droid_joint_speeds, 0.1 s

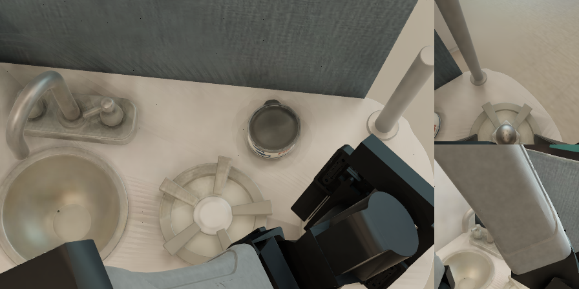R joints -61 83 25 17 -15 -13, 185 -268 72, 58 -52 -63, -66 -75 1, 74. Camera 13 -119 823, 32 2 -95, 7 -100 0

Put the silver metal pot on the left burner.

[0.35, -0.52, -0.03, -0.59, -0.03, -0.13, 0.00]
